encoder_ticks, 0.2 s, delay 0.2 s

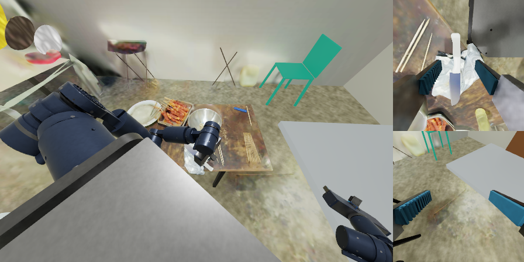R joints 112 -91 72 77 -10 -51 -158, 647 -398 136, 76 2 -65, 2 -100 -1, 92. L joints -103 -93 154 -106 -12 114 22, 379 193 119, 0 0 -100, -100 0 0, 53. Torso joints 529. Base. Head 41 55. Camera 133 54 809, 42 37 -83, 66 -75 0
3325,1014,2869,2924,1934,1464,245,92,872,990,3799,840,1914,3349,2293,53,529,0,0,2048,2515,2679

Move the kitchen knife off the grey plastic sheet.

3325,1014,2869,2924,1934,1464,245,92,936,1007,3751,906,1979,3247,2357,34,529,0,0,2048,2515,2679
